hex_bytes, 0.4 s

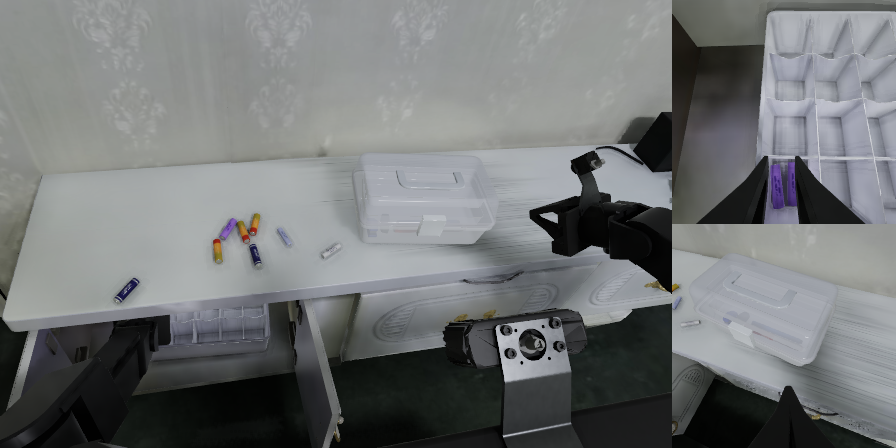R 381 504 515, -43 58 70, 85 -1 52, 0. L -287 919 526, -13 71 69, 98 2 17, 20. Base. Camera 1022, 9 73 67, 99 -12 0

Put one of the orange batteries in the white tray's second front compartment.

800800800800800800FFF64581D5A88429137DDCEB800800800
